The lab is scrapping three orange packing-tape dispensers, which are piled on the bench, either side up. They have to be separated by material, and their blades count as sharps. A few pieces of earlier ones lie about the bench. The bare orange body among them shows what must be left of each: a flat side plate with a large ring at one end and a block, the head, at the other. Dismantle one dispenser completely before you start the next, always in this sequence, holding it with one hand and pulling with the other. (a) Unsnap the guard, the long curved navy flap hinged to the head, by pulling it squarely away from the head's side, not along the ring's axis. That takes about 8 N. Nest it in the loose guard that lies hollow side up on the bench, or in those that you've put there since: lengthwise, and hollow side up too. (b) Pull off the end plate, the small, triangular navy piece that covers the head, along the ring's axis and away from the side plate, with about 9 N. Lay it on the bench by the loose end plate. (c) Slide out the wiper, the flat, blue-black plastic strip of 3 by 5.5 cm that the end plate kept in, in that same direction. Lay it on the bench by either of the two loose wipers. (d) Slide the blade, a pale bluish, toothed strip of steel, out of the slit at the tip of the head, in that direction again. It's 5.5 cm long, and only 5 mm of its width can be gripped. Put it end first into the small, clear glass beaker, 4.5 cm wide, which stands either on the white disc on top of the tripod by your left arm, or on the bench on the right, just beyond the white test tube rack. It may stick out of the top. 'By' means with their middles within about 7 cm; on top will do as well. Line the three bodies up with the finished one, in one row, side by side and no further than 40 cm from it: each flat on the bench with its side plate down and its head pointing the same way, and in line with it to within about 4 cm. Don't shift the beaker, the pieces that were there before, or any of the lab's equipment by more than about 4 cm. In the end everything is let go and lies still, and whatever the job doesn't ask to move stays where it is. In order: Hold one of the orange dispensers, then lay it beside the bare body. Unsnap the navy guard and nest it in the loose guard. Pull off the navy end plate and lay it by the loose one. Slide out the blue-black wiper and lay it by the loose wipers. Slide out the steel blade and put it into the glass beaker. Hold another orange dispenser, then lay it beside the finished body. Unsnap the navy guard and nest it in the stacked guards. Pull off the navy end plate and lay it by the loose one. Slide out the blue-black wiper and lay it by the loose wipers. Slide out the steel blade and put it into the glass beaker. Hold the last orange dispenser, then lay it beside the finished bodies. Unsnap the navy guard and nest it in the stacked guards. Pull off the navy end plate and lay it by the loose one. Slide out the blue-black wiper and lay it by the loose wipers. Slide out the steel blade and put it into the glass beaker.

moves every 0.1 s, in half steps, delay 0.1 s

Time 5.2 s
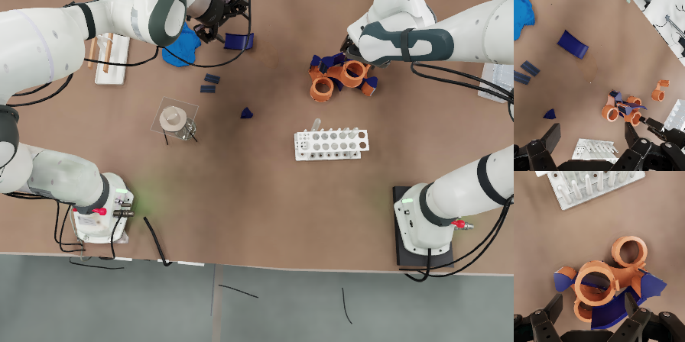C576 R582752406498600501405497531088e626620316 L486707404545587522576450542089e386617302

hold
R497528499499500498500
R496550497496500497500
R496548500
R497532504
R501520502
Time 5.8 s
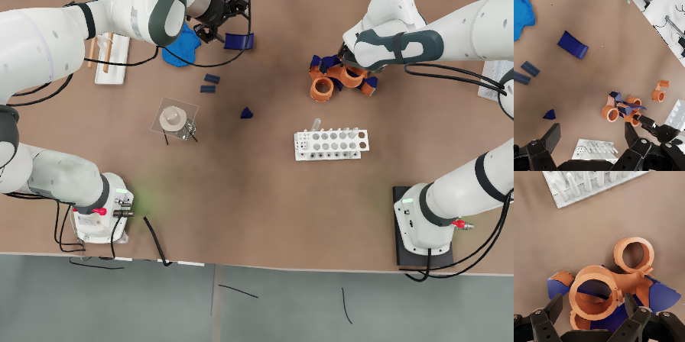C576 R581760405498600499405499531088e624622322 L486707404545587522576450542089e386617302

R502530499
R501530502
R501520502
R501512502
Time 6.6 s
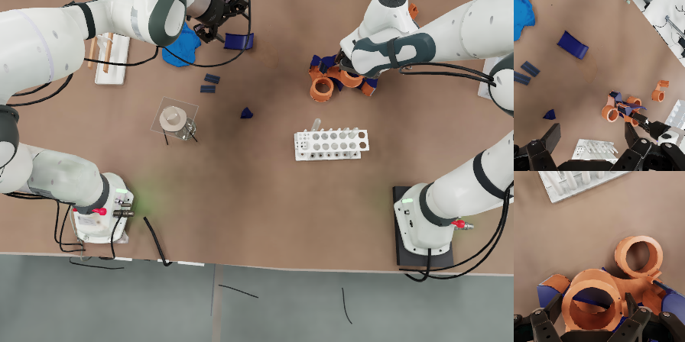C576 R581769405499600499405499531088e623624326 L486707404545587522576450542089e386617302

R500504500
R500502500
R500500500499500498460
R501502502499500498460
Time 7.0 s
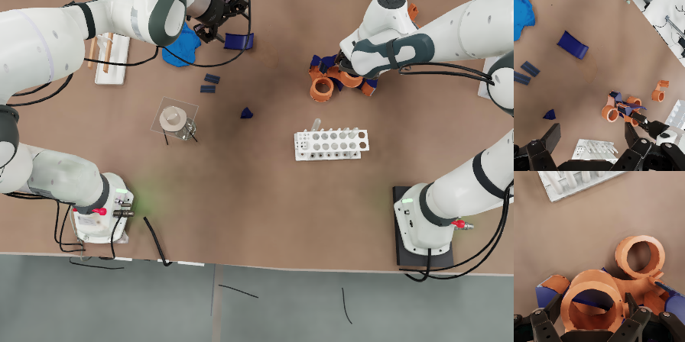C576 R582769405499600499405499531084e623624327 L486707404545587522576450542089e386617302

R501500502499500498460
R500502500502500499460
R502502499500500500460
R502502499500500500460
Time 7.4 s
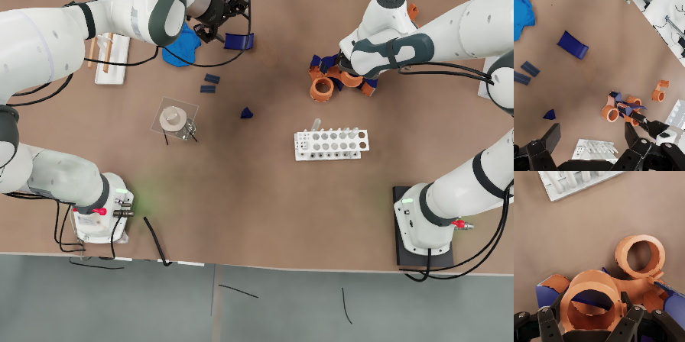C576 R582769405499600500405499531078e623624327 L486707404545587522576450542089e386617302

hold
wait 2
R501470497
R501440497
R498440501
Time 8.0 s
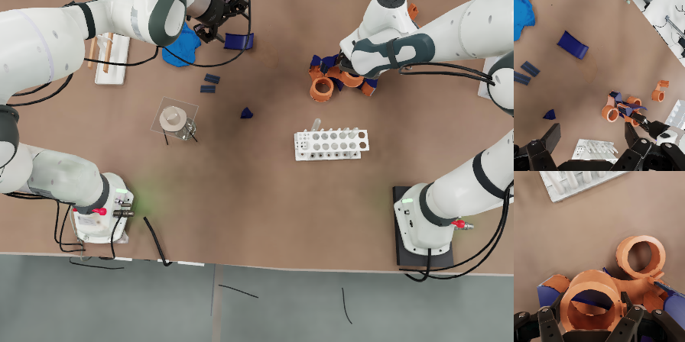C576 R582763405499600499405500531078e624623324 L486707404545587522576450542089e386617302

R490442503500502500490
R482446504499504503490
R479434508499506503490
R475444503495518507490
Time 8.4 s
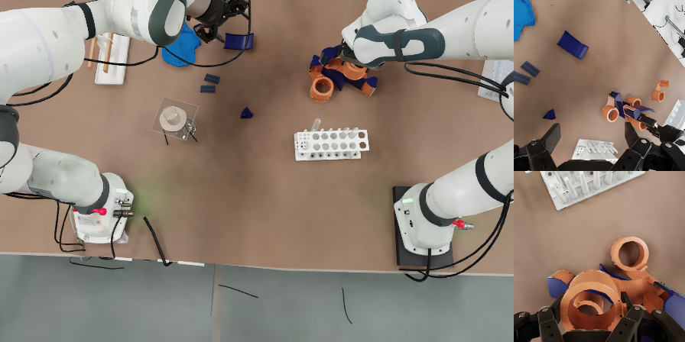C576 R579752406498600498406499535078e625621319 L486707404545587522576450542089e386617302

R468470507492530511490
R460482513491532513490
R460480513491534513490
R459480511488534512490
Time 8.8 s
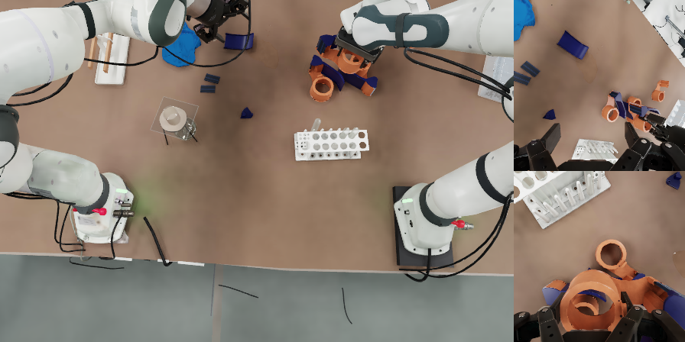C576 R573748407489599493416494555078e625621319 L486707404545587522576450542089e386617302

R457482512488532512490
R455482513486532512490
R457482512486532512490
R457480512485532510490
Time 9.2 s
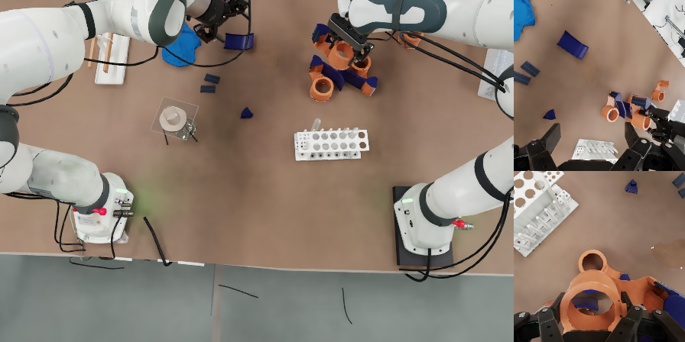C576 R564746409479597487433495574078e624623323 L486707404545587522576450542089e386617302

R457482512485534510490
R457482512485532510490
R457482512483532511490
R457480512482530509490
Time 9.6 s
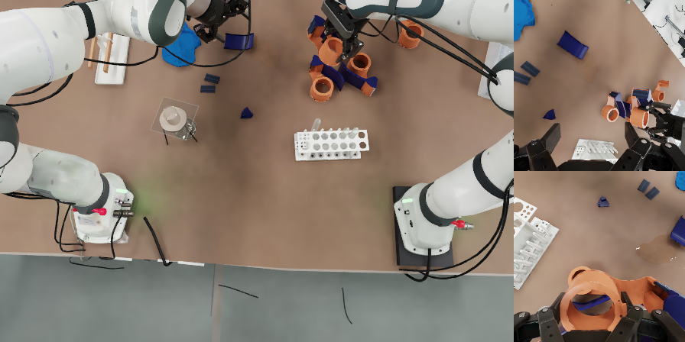C576 R556743411468593482453501588078e622625327 L486707404545587522576450542089e386617302

R457480512481530507490
R457480512479530508490
R457480512479530508490
R458482514479530508490
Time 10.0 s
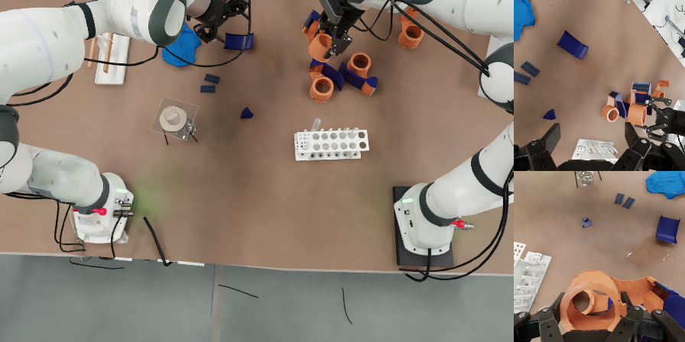C576 R546740413458587476476515596078e621628332 L486707404545587522576450542089e386617302

R457482512478528506490
R456480510477528507490
R458478514476528505490
R460478513476528505490
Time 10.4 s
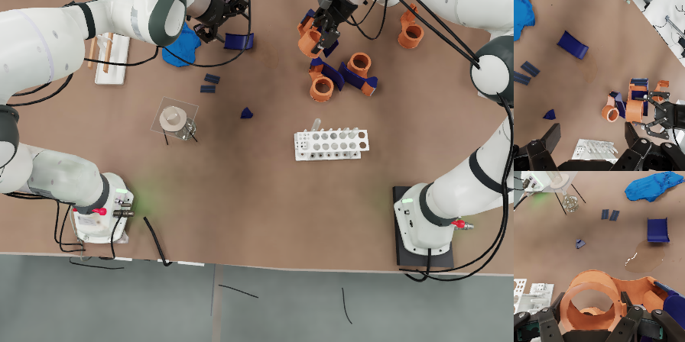C576 R538738415449581471496532595078e619631337 L486707404545587522576450542089e386617302

R459480511476526505490
R457480512474526506490
R457480512473526504490
R458478514472524503490
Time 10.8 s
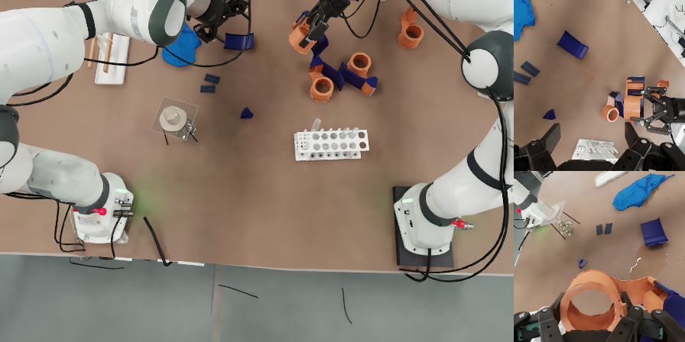C576 R531736417441574467511548587078e618634341 L486707404545587522576450542089e386617302

R457478512472524503490
R457478512470524503490
R460480513472522503490
R460480513470522503490 L525508506
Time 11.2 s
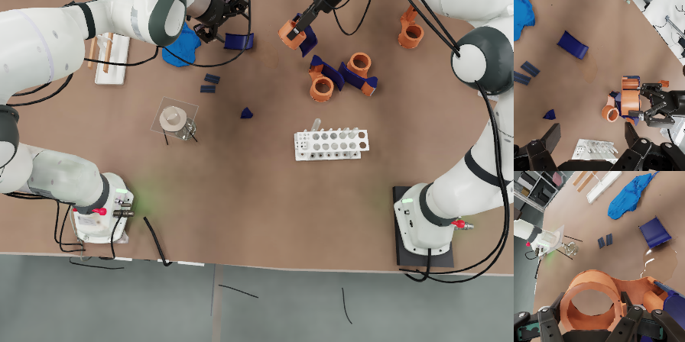C576 R522733419434566463525565572078e616639346 L486707404545587522576450542089e386618304

R458478514470522503490 L551516508
R462480510472518503490 L573522513
R467480510476514501490 L571522514
R471480510480512501490 L562516512
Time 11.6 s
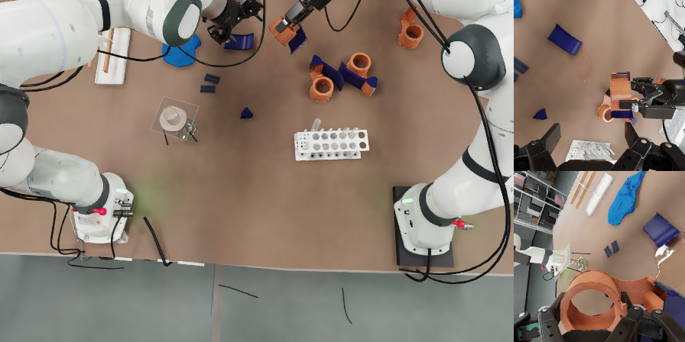C576 R515730420429557460533578553078e615644351 L498711406545587521576450542089e389619313

R471482510480512501490 L563518509
R470484508479512502490 L563520511
R471484510479512502490 L563522511
R484488508489506501490 L554532516
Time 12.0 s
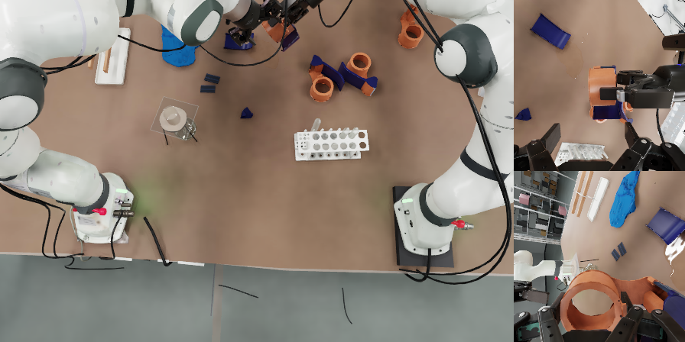C576 R509729422425550458537586536078e614647353 L512716408545587521576450542089e394624326

R496488504 L546542515
R500488500 L543544515
R500492500 L528524511
R500492500 L518518509
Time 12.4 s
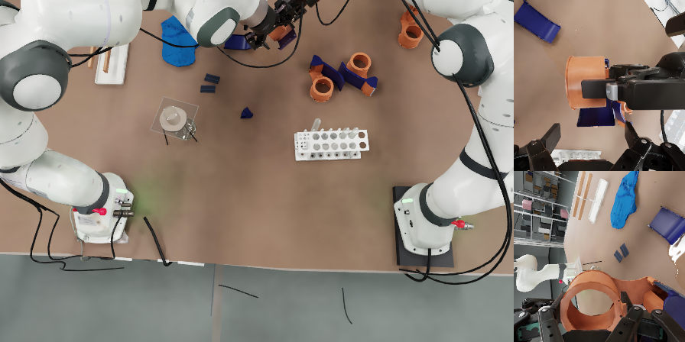C576 R509728422424550458537586536078e613648354 L519724410545587521576450542089e399629334

R500492500 L510520506
R500494500 L516528505
L515522508
L510512506
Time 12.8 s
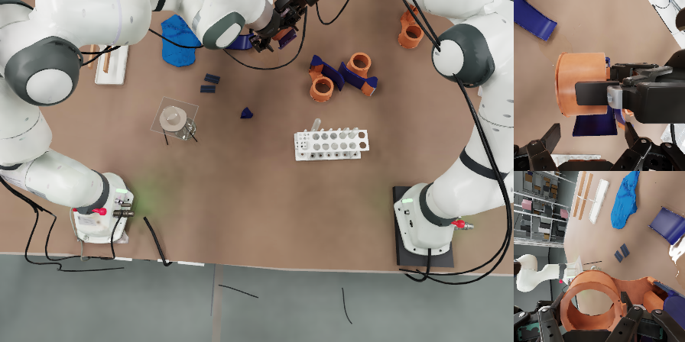C576 R509727422425550458537586536078e613648354 L522729411545587521576450542089e401631337

L508510503
L508510503
L509512505
L509510505
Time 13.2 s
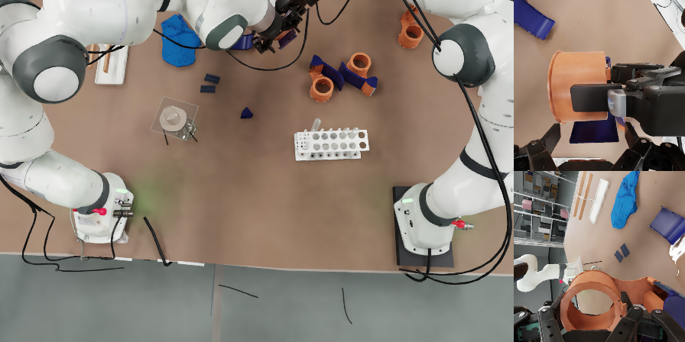C576 R509727422424550458537586536078e613648354 L523731412545587522576450542089e403633339

L508508503
L504502503
hold
hold
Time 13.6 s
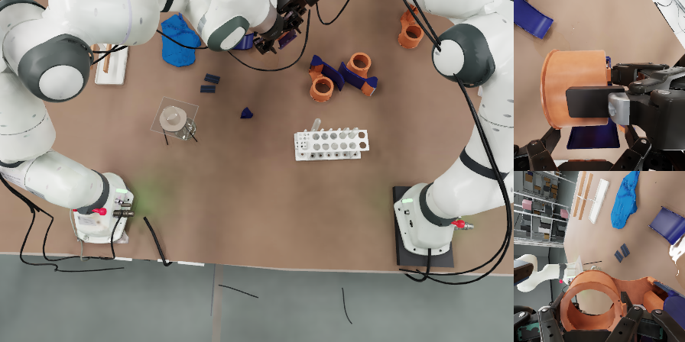C576 R509727422424550458537586536078e613648354 L524732412545587522576450542089e404634340

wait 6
L501500497499498498500
L504500496
L504502496500498500460
L502502499500498500460
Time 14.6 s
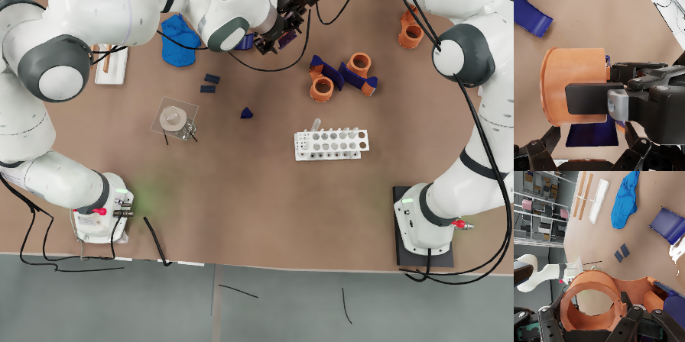C576 R509727422424550458537586536078e613648354 L524732411545586522575450543086e404634339

L501500502500500500460
L499500503500500500460
L501500502500500500460
L501500502500500500460
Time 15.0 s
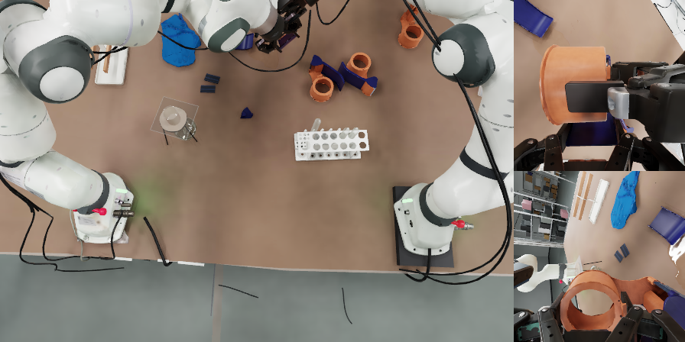C576 R509727422424550458537586536078e613648354 L524732412545586522575450543063e405634339

L504504500506496504460
L508510498512490507460
L513514494521486512490
L513516496524484513490
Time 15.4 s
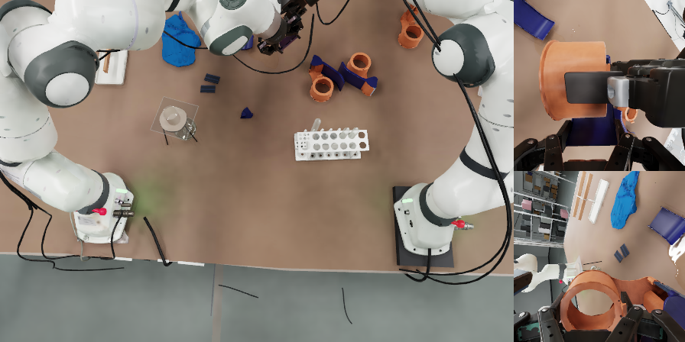C576 R509728422425550458537586536078e613648354 L526734411538586534575450543063e409634335

L513512496521486512490
L513510494518488509490
L514504484509494505490
L517500476
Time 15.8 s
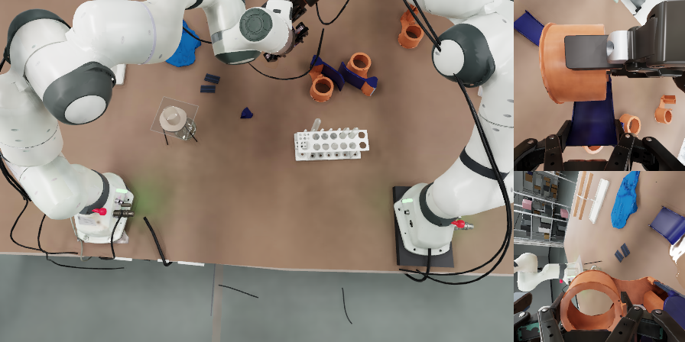C576 R509727422425550457537586536078e613648354 L528736410530584545575450543063e414634330

R500500504 L516498474
R500500509 L515498477
R500502509 L516498474
R502504504 L510498479
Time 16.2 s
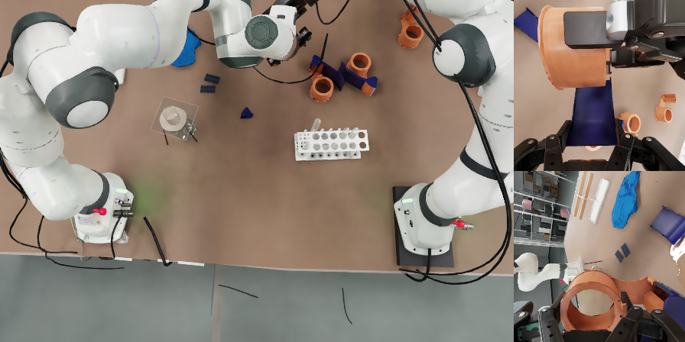C576 R509727423424550459537585537078e613648354 L531736405531584544575450543063e415635329

R499502494 L502498490
L505498487
L505498484
L504498489
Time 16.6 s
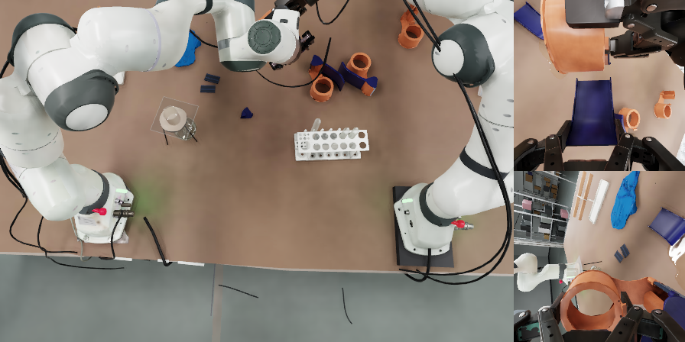C576 R509727423424550458536586536078e613648354 L532735403531584544575450543063e416634328

hold
hold
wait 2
R527490509
R552478519
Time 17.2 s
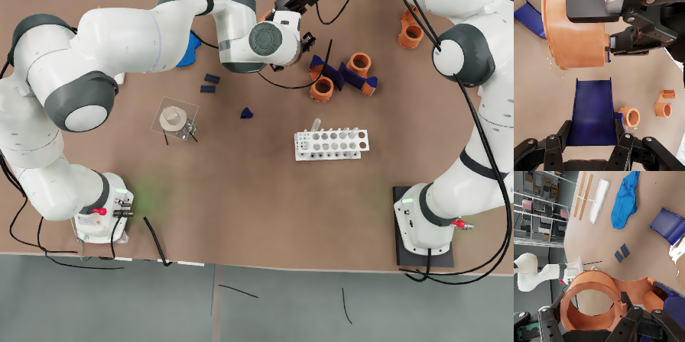C576 R512726424424550458537586536078e615647353 L532735403531584544575450543063e416634328

R559480516509496500490
R545492505519490497490
R522506496524486495490 L478516486
R520504499526486494490 L454530474
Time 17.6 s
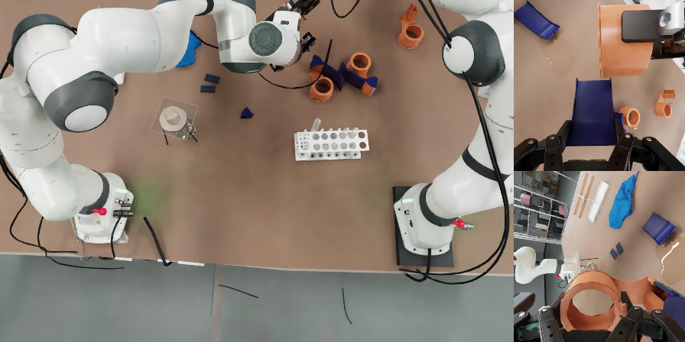C576 R520724425427555459535581548078e617644352 L531736402530584545575450543063e415633327

R517504503518492496490 L459526476
R515506499515492495490 L456516484
R512508496518488496490 L450516489499498498490
R513506498520488495490 L437524480
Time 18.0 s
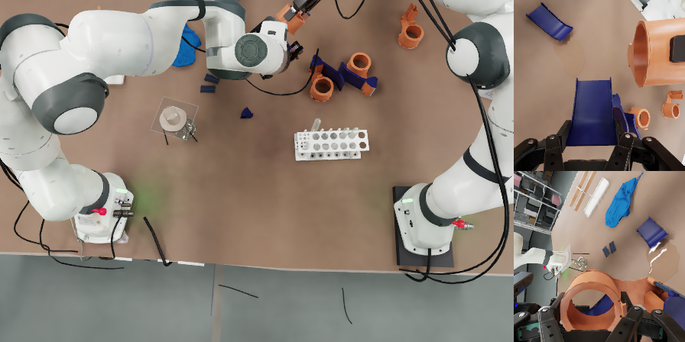C576 R523724425433564462533572562078e617641349 L518742397530584544575450544063e410630325

R515504499520488495490 L450494507491490500490
R517508498520488495490 L466464535484482503490
R514508497518488496490 L475450548482482504490
R514510497518488496490 L475468548482484504490
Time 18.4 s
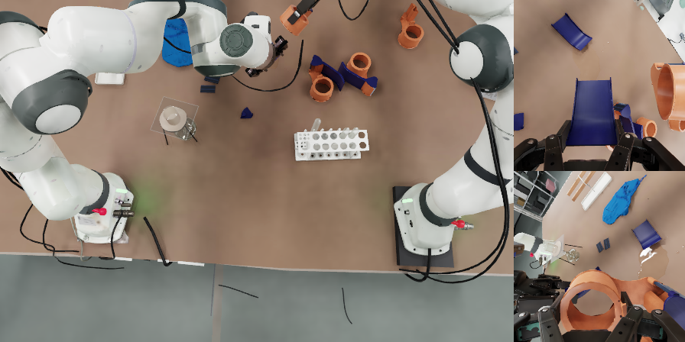C576 R526725424438570465528562573078e617638346 L510736404524589539569456558063e406628325

R514508497519486493490 L474486551484482503490
R514508497519486493490 L476488556484482503490
R513506496517486494490 L476492559484482503490
R516510497518486496490 L476498559482480504490
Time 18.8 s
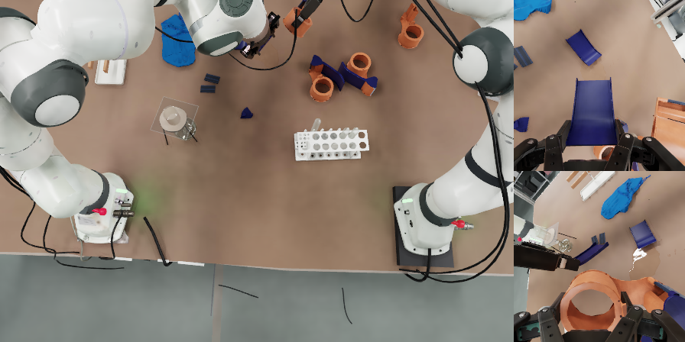C576 R529726423444576468523552582078e617636343 L504734414517593533562464570063e405629328

R514510497517486494490 L476502561485482505490
R513508496517486494490 L476504561487482504490
R513506496517484494490 L475506562487480504490
R515508499517484494490 L475508562486480507490
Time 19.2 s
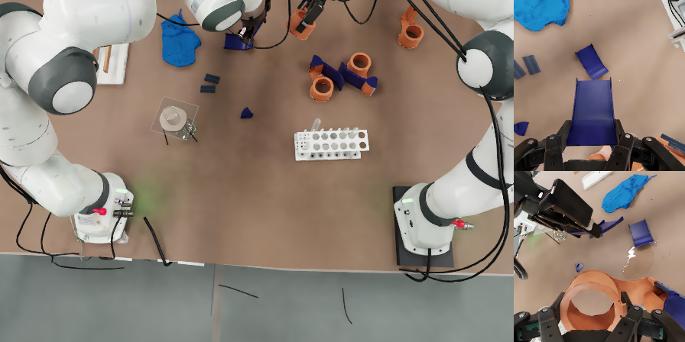C576 R532728422451582472514540591078e617634340 L496735429508597524550475583063e408634336

R515508499516484492490 L479522557486480507490
R513508498516484492490 L482532554487478506490
R513508496516484492490 L479538553487480506490
R516508497514484493490 L482544545488480508490
